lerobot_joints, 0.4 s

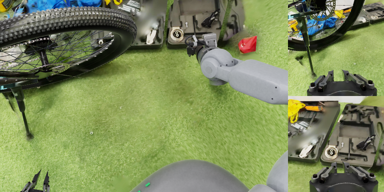R joints -48 36 -10 83 88 -13 39, 512 -473 157, 58 -27 -77, -43 -90 -1, 15. L joints 78 -37 -14 -102 -22 11 20, 422 219 228, 60 -50 -62, -71 -69 -14, 20. Camera 159 18 1390, 23 -17 -96, -60 -80 0
{"right_j1.pos": -47.7, "right_j2.pos": 35.8, "right_j3.pos": -10.3, "right_j4.pos": 83.1, "right_j5.pos": 88.4, "right_j6.pos": -13.3, "right_j7.pos": 39.3, "right_grip.pos": 15, "left_j1.pos": 77.7, "left_j2.pos": -36.9, "left_j3.pos": -13.8, "left_j4.pos": -101.7, "left_j5.pos": -21.9, "left_j6.pos": 10.9, "left_j7.pos": 19.7, "left_grip.pos": 21}

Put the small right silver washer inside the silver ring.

{"right_j1.pos": -61.9, "right_j2.pos": 26.8, "right_j3.pos": -4.0, "right_j4.pos": 99.0, "right_j5.pos": 89.1, "right_j6.pos": -6.6, "right_j7.pos": 43.2, "right_grip.pos": 16, "left_j1.pos": 77.7, "left_j2.pos": -36.9, "left_j3.pos": -13.8, "left_j4.pos": -101.7, "left_j5.pos": -21.9, "left_j6.pos": 10.9, "left_j7.pos": 19.7, "left_grip.pos": 23}
